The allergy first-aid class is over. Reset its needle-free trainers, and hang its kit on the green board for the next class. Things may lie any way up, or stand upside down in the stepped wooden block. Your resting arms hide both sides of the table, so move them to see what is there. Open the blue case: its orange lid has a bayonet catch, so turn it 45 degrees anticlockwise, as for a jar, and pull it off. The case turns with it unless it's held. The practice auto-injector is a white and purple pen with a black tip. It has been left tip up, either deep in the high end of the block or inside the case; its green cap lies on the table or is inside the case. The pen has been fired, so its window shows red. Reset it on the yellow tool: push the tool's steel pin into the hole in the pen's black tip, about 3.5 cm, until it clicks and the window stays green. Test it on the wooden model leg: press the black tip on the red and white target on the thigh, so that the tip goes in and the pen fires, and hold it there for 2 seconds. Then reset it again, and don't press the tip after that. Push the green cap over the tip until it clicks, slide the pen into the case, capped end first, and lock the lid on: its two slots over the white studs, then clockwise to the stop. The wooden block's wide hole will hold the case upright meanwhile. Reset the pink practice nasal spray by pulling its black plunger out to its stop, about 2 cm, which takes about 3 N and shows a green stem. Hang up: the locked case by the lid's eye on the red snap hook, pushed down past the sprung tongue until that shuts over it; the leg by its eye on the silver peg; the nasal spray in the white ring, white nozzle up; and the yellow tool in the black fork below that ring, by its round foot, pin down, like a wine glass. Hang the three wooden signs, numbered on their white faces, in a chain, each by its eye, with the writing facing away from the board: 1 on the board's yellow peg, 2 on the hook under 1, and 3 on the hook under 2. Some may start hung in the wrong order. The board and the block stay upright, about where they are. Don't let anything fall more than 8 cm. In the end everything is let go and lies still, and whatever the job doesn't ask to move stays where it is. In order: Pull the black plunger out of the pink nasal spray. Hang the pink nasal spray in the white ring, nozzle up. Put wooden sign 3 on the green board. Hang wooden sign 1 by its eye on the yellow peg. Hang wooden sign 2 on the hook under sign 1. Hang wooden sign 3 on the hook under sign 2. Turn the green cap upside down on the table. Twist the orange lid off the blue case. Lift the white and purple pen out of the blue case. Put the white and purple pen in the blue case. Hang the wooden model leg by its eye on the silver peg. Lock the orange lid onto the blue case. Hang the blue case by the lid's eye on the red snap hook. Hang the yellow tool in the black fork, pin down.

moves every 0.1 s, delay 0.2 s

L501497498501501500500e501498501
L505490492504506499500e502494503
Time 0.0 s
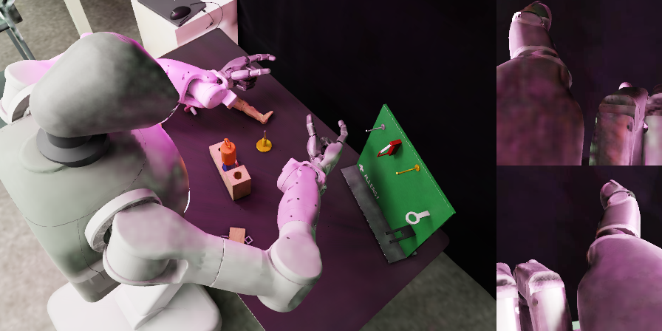C559 R552738429483496599413454483094e519701309 L517740482597491480522546586095e395706459

L509482484509512498500e504488506
L510476477512516499500e505481508
L509472471516521500500e504475510
L504473467519525501500e504470511
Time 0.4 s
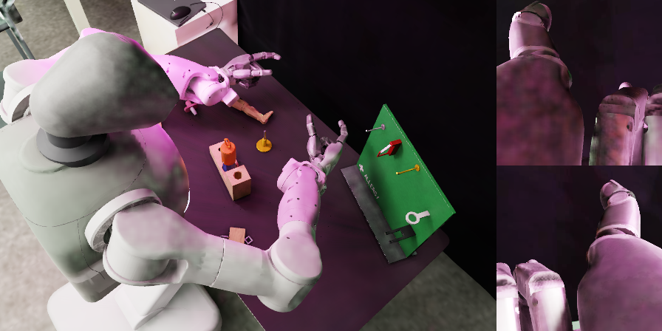C559 R552738429483496599413454483094e519701309 L520733475592493463537535586095e396700461

L497478466520527504500e503465511
L489485468522528507500e501461510
L478494475524528510500e499458509
L467502485525528515500e495456507
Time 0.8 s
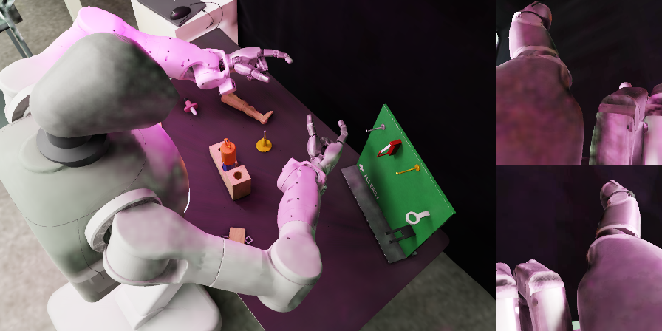C559 R552738429483496599413454483094e519701309 L519724459569516429570514570095e397686465

L456508499525525519500e492454504
L445512514524522522500e488454502
L436511527523518526500e484456499
L429508538522513528500e481458496
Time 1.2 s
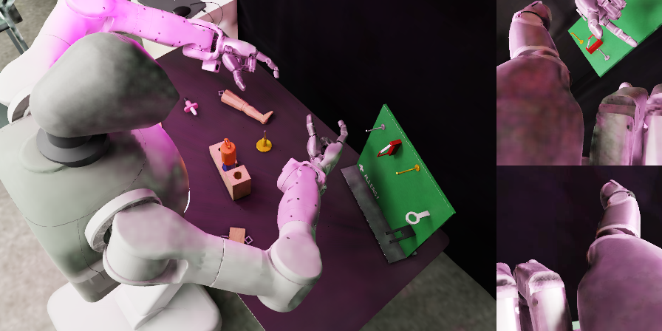C559 R552738429483496599413454483094e519701309 L503728457532554422588514546095e395669467

L423504546521509529500e478461494
L419497548518505529500e477465492
L418491548516500528500e475469490
L420486544514497526500e475474490
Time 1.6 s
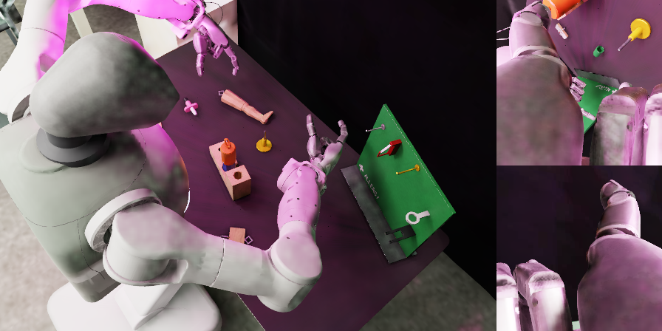C559 R552738429483496599413454483094e519701309 L469731474487581443583541538095e387652465

L424483538511496524500e477479490
L431482530509495521500e479483490
L441483523507494518500e481487491
L453486517506494514500e485491493
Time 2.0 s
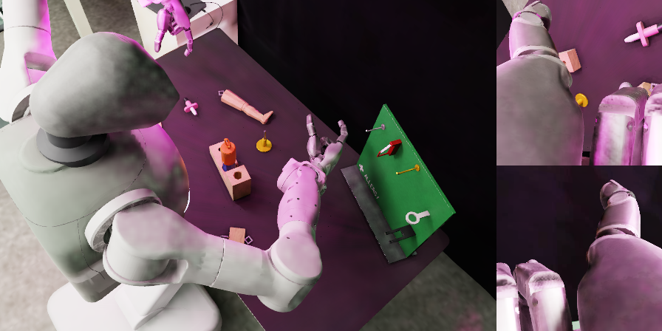C559 R552738429483496599413454483094e519701309 L434726492456579457560562551095e377641461

L467489510504496510500e489494495
L482493505502498505500e494497497
L494498502e498499499
hold
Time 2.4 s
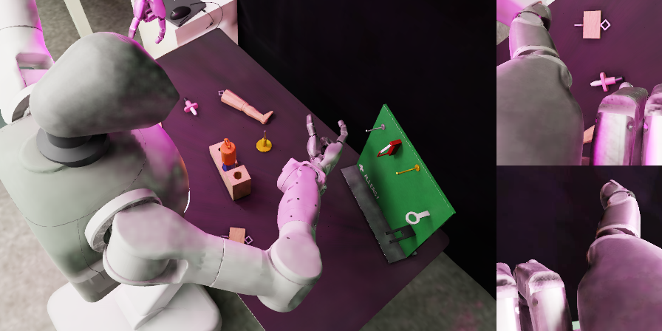C559 R552738429483496599413454483094e519701309 L416720498444572459544567559095e371637458

hold
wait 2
R497498502500498500500e501499501
R490492507500493499500e502495502
R480484514499487497500e504490504
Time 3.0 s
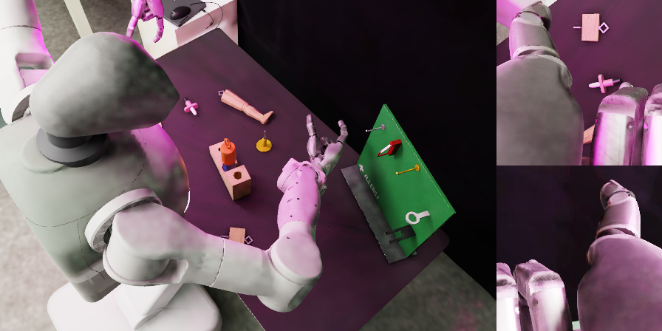C559 R552738429482496598413454482094e519700310 L415720498444572459543567560095e370637458

R470479518498482495500e506485506
R461477518497477493500e507481507
R454478514494473491500e507477507
R451482507490471489500e507473506
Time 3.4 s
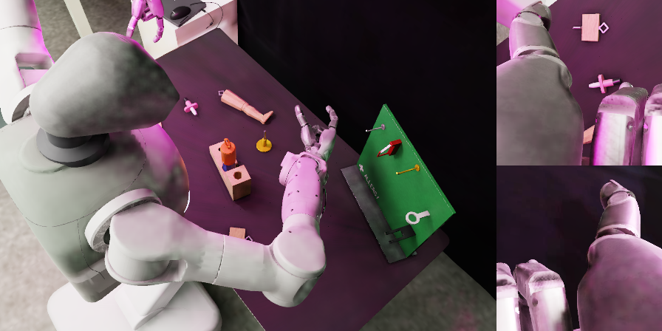C559 R541731435460500592417458464094e521696311 L415720498444572459544568560095e370637458

R451489499486470486500e506470506
R456497488483470484500e505468506
R465504478480471482500e504466504
R477509469477474479500e502466503
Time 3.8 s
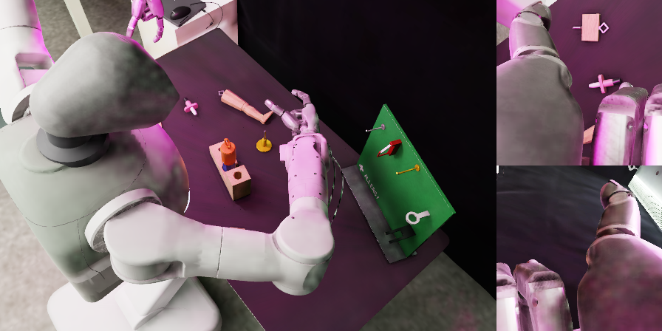C559 R517725435424530557436463433094e524682314 L415720498444572459544568560095e370637458

R490512461475477477500e500466500
R503512456475481477500e498468499
R514508454476485477500e497470498
R522504455477488478500e496473497
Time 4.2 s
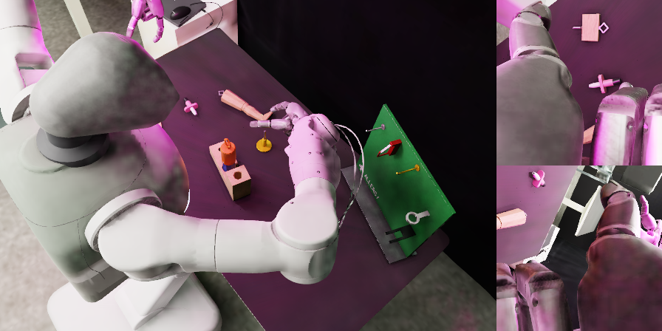C559 R511730420426565515447457427094e524669315 L415720498444572459543568560095e370637458

R525500459480491480500e496477498
R523497466484493483500e496482498
R519496475488495488500e497487499
R512497486493498493500e498493500
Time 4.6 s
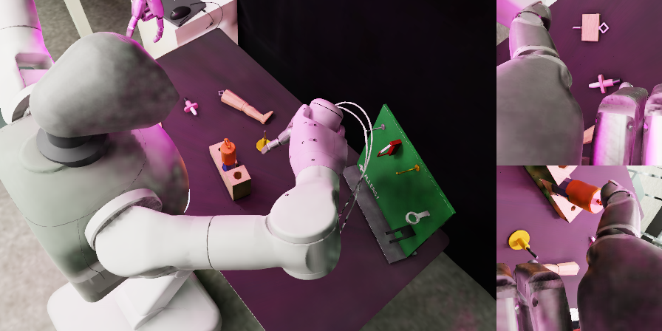C559 R521732401451585479444451433094e523658313 L415720498444572459543568560095e370637458

R504498496498500497500e499498500
R500500499
hold
hold
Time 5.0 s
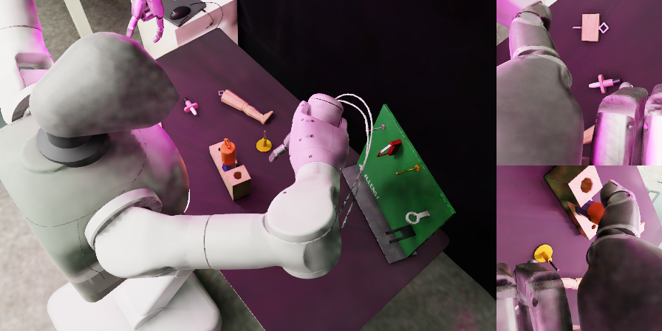C559 R525731396460586470442450436094e522655313 L415720498444572459543568560095e370637458

hold
L501503500e501501501
L505512501501503499500e502505504
L510523503502506496500e503511507
L514534503503508494500e503516509
L518542501504509492500e504520510
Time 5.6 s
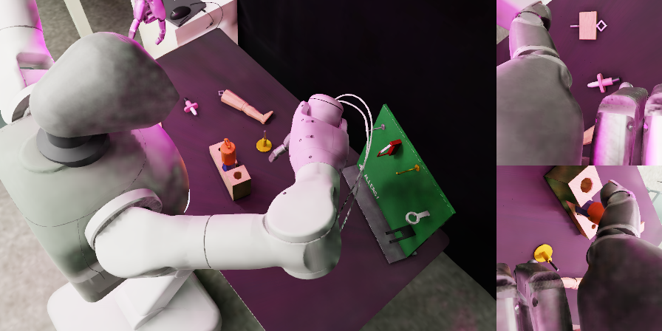C559 R525731396460586470441450436094e522655313 L417725499444574463548565558095e371640460

L521548499504510490500e503524511
L522551498504510488500e502528511
L523552495504509486500e500530510
L523550492504508485500e497531508
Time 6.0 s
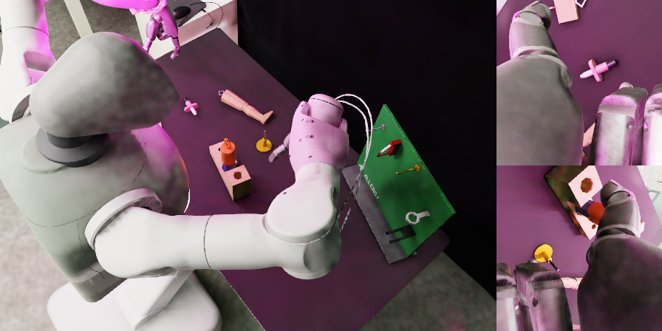C559 R525731396460586470441450436094e522655313 L425743500451583475564554555095e372648463

L521547490503506484500e495531506
L519542489503504483500e493529504
L516535489504502483500e491526502
L513529490503500484500e490524500
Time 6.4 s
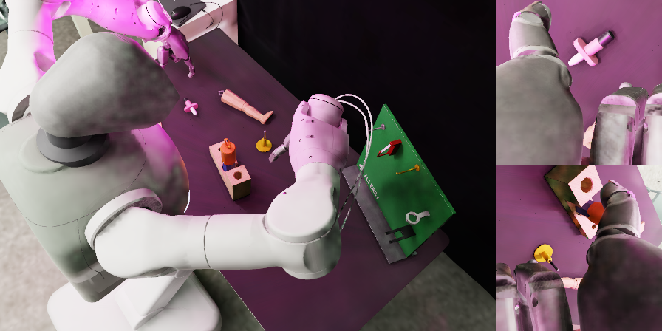C559 R525731396460586470441450436094e522655313 L436764497471595486581532549095e371661467

L510523491502500486500e490521499
L506517493503499488500e491517498
L504512495502498489500e491513498
L503508496501499492500e494510498
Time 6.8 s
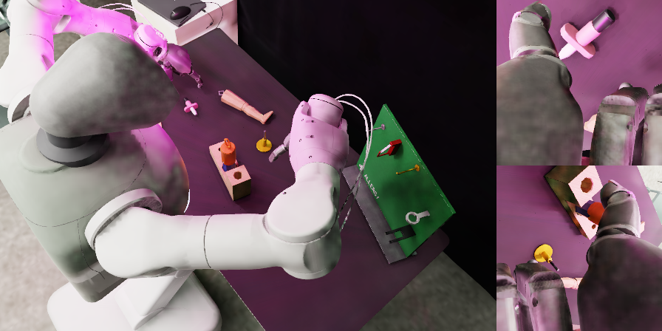C559 R525731396460586470441450436094e522655313 L442776492496600492587507550095e367672467

L501505498501499496500e497505499
Le499501500
hold
hold
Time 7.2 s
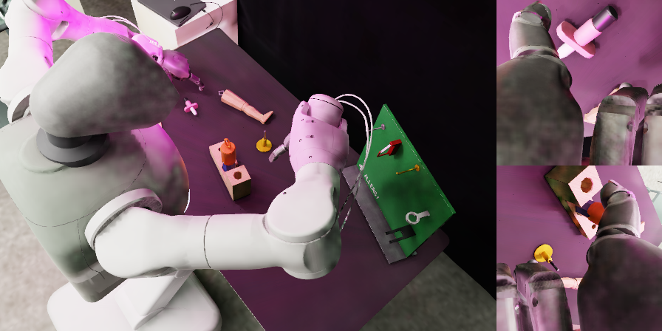C559 R525731396460586470441450436094e522655313 L443778491504600493586500551095e365675466

hold
hold
L500501500500500500460
L500502500500500500460
L500503500500500500463
